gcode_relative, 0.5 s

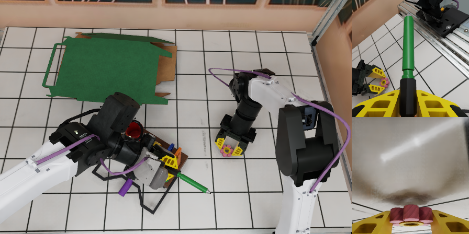R 304 -207 22, -42 23 -88, -50 -86 1, 34. L 190 -30 204, -23 -84 -50, -78 47 -41, 14. Camera 1 -4 859, 44 -5 -90, -3 -100 5

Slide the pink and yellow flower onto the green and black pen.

T1 G91 G1 X-56.3 Y-5.1 Z62.8 A2.6 B-14.8 C10.8 S23.3
T2 G91 G1 X0.0 Y0.0 Z0.0 A0.0 B0.0 C0.0 S0.0
